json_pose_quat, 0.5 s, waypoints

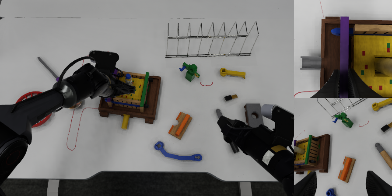R 219 -211 210, 70 32 -64, -12 -83 -54, 61. L 375 112 84, 37 -7 -92, -14 -99 1, 10. Camera -7 -10 853, 42 1 -91, 2 -100 -1
{"right": {"position": [0.219, -0.211, 0.210], "rotation": [0.242, -0.891, 0.160, -0.350], "gripper": 0.061}, "left": {"position": [0.375, 0.112, 0.084], "rotation": [0.021, 0.979, -0.067, 0.193], "gripper": 0.010}}

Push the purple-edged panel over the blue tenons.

{"right": {"rotation": [0.241, -0.891, 0.160, -0.350], "gripper": 0.062}, "left": {"position": [0.374, 0.099, 0.085], "rotation": [0.020, 0.979, -0.068, 0.193], "gripper": 0.000}}
